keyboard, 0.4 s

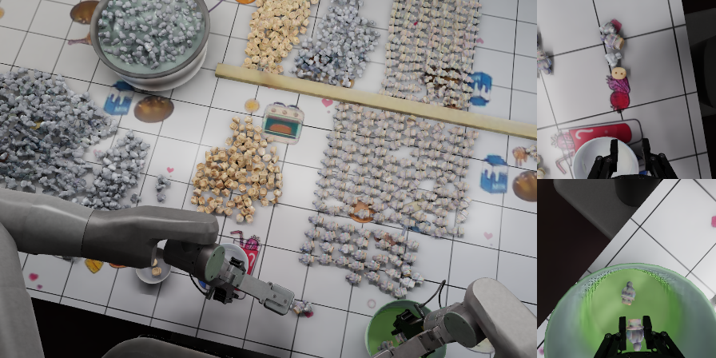R 263 1035 6, -22 97 -11, -50 -1 87, 20. L -65 1040 106, 21 97 -10, -40 0 -92, 29. Camera 1104, 0 95 31, 100 0 0

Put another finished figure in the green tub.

R> a5 f19 s2 z22 L> d52 f10 s15 l1 x1
